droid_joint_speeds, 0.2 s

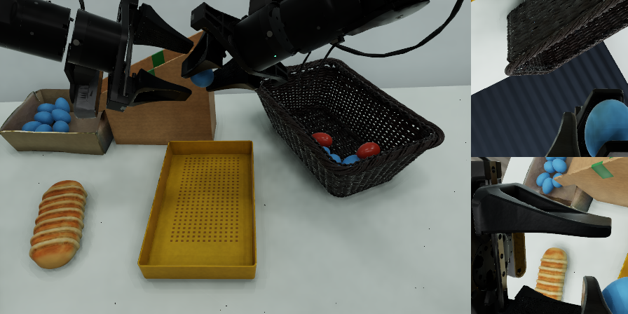R joints 26 123 -78 90 33 -61, 423 62 208, 30 76 -57, 34 -65 -68, 33. L joints -5 120 -71 -83 58 -21, 426 89 213, 26 -85 -46, 89 1 46, 64. Camera 29 13 416, 75 2 -66, 1 -100 -2

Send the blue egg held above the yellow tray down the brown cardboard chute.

[0.03, -0.01, -0.02, 0.00, 0.01, 0.00, 0.77, -0.01, 0.00, 0.01, -0.01, -0.01, 0.01, 0.36]
